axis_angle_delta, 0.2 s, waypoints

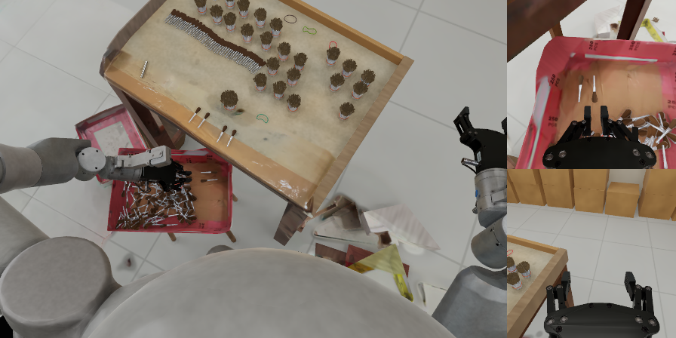R 568 -231 199, 95 15 -27, 16 -99 1, 69. L 295 330 -130, 40 -68 -62, -86 -51 0, 12. Camera 114 41 791, 29 13 -95, 42 -91 0

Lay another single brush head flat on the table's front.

left position: 1.7 -2.9 -1.1; rotation: 0.58 0.80 0.16 0.8; gripper: 1.3
